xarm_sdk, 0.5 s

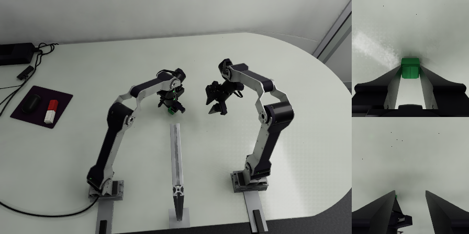R 314 -163 102, -4 42 -91, -100 -8 0, 48. L 370 5 19, 6 -6 -100, 72 69 0, 31. Camera -199 5 913, 51 -2 -86, -6 -100 -2
right.set_servo_cartesian([313.8, -162.8, 101.8, 179.8, 25.0, -85.6])
right.set_gripper_position(463)
left.set_servo_cartesian([370.4, 4.8, 19.0, 179.9, 5.0, 134.0])
left.set_gripper_position(300)

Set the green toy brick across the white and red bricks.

right.set_servo_cartesian([313.9, -162.8, 101.7, 179.9, 24.9, -85.5])
right.set_gripper_position(468)
left.set_servo_cartesian([371.5, 61.5, 50.5, 179.9, 5.1, 137.4])
left.set_gripper_position(0)
